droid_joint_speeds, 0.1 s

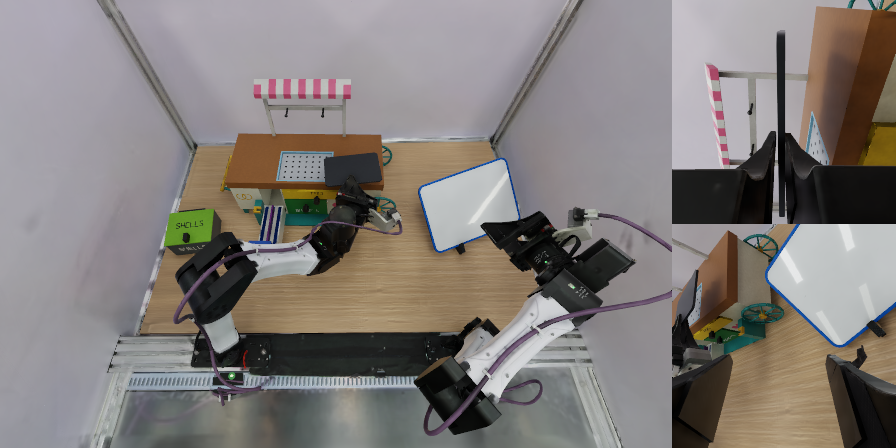R joints -55 40 47 -47 -60 14, 208 -339 253, 93 18 -32, -11 -69 -71, 80. L joints -53 103 56 45 -31 85, 386 -22 228, 92 -38 -2, -5 -6 -100, 5. Camera -116 13 863, 51 2 -86, -1 -100 -2

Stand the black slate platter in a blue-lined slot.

[0.00, 0.00, 0.00, 0.00, 0.00, 0.00, 0.07, -0.13, -0.38, 0.34, -1.13, -0.49, -0.83, 1.00]
